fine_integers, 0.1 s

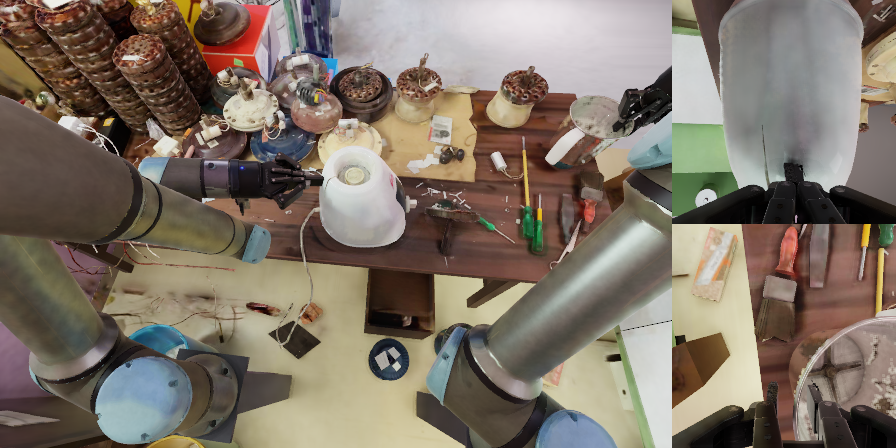R 671 -594 140, 0 12 -99, 10 99 12, 26. L 425 103 202, 23 -94 -26, 97 24 -1, 0. Camera 66 -9 756, 43 10 -90, 11 -99 -6
67097,-59438,13985,-1522,-31285,-1953,2639,42543,10302,20151,11870,15301,-9184,32

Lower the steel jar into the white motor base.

67069,-59370,13806,-1500,-31274,-1964,1102,42635,10144,20154,11886,15286,-9157,13
